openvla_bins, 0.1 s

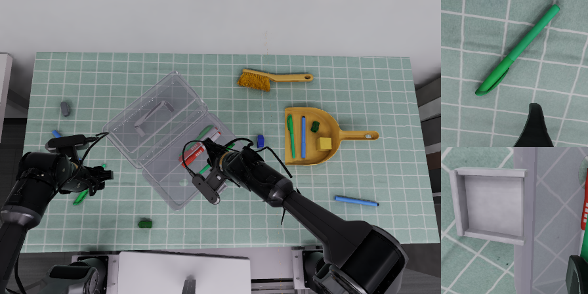R -14 37 786, -28 -2 96, -61 -76 -20, 9. L -321 87 729, -7 23 97, 99 -12 10, 49. Camera 868, 6 -21 -98

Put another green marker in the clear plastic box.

128 128 128 127 128 128 0 116 131 130 127 129 134 128
